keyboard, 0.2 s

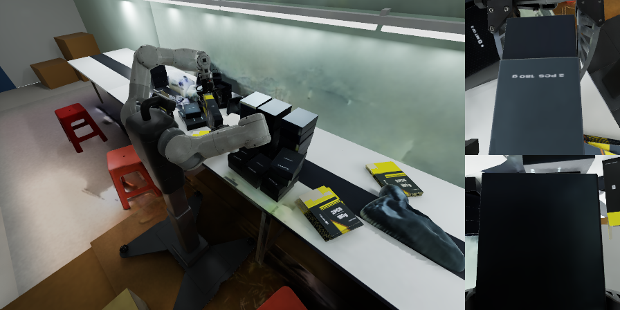R -104 709 1046, -35 24 90, -94 -9 -34, 53. L -132 614 1116, 17 89 -43, -94 1 -34, 78. Camera 974, -1 67 74, 100 1 0

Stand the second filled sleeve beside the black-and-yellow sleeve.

R> f1 i1 e1 l3 x41 L> a2 f21 w3
